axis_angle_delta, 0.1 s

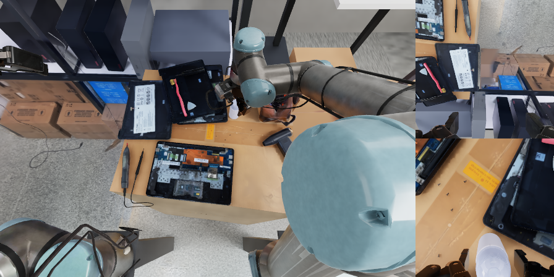R 512 -105 61, -1 0 -100, 87 50 -1, 62. L 375 372 420, 48 2 -88, -1 100 2, 88. Camera 76 0 759, 40 0 -92, 0 -100 0

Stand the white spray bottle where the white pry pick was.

right position: 0.0 0.0 -0.6; rotation: 0.13 -0.78 0.61 0.1; gripper: 5.8
